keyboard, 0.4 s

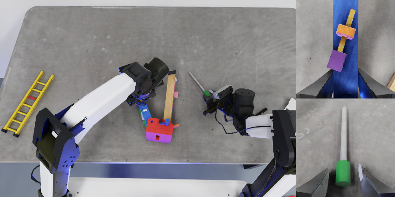R 245 828 391, -43 57 70, 86 1 52, 35. L -34 729 341, -9 96 28, 93 -2 36, 26. Camera 839, 0 91 41, 100 0 0

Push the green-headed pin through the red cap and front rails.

R> x35 L> x26
